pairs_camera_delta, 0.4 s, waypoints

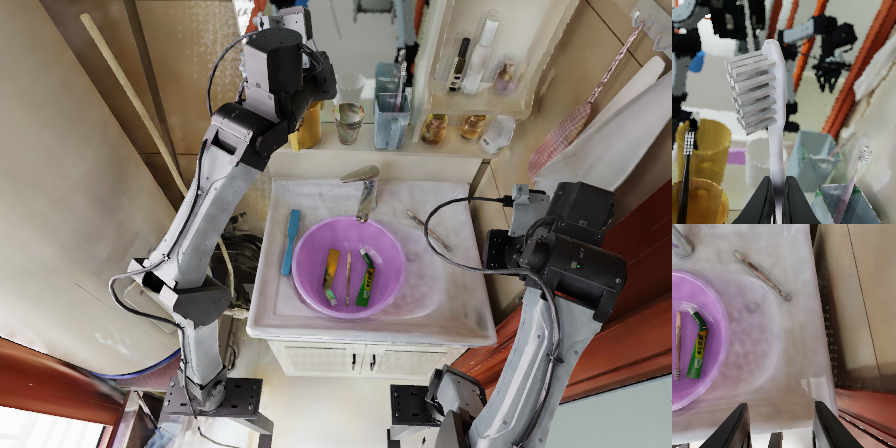R 285 42 607, 8 -4 100, 99 10 -8, 32. L -33 -284 607, 25 -72 65, 94 2 -34, 8. Camera 873, -1 -57 -82

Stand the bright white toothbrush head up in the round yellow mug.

R: position x=+0 y=+0 z=+0 rotation rx=+0.0 ry=+0.1 rz=+0.0 grip=+1 | L: position x=-28 y=-32 z=+21 rotation rx=+6.5 ry=-7.8 rz=+9.1 grip=-8
